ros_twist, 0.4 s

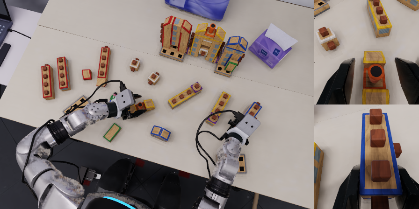R 435 -218 40, 83 -21 -52, -25 -97 -1, 31. L 331 129 68, 63 -60 -50, -69 -72 0, 48. Camera 137 -22 857, 26 12 -96, 43 -90 0

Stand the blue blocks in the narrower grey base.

right_twist: {linear: {x: 0.002, y: -0.001, z: 0.036}, angular: {x: 0.00, y: 0.00, z: 0.00}}
right_gripper: {position: 0.000}
left_twist: {linear: {x: 0.000, y: 0.000, z: 0.000}, angular: {x: 0.00, y: 0.00, z: 0.00}}
left_gripper: {position: 0.049}
